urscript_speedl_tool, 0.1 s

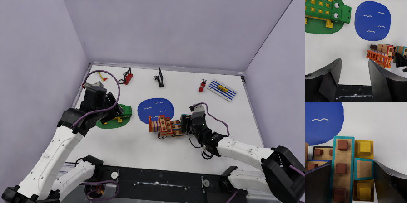R 216 796 406, -12 51 85, 99 1 14, 63. L -147 648 374, 19 71 67, 86 -45 23, 53. Camera 882, 2 83 56, 100 -3 0

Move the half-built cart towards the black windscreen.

speedl(in_tool([0.114, 0.000, -0.064, -0.01, 0.00, 0.02]), a=5) # right
rq_move(193) # right
speedl(in_tool([0.000, 0.000, 0.000, 0.00, 0.00, 0.00]), a=5) # left
rq_move(104) # left
